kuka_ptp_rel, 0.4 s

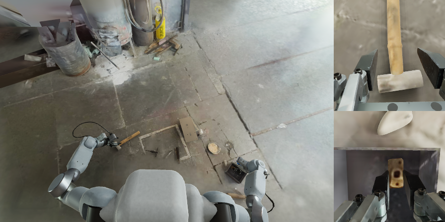R joints -72 48 37 57 -28 0 -61, 255 -560 22, 10 14 -98, 81 -59 0, 19. L joints 48 -37 8 -57 -18 1 47, 446 383 86, 32 -45 -83, -82 -57 0, 52. Camera 51 -34 1462, 44 2 -90, 2 -100 -1

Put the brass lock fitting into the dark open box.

R: PTP_REL {A1 0.45, A2 0.04, A3 -0.37, A4 -0.74, A5 -0.20, A6 0.69, A7 0.14}
R: GRIP(32.0)
L: GRIP(52.7)
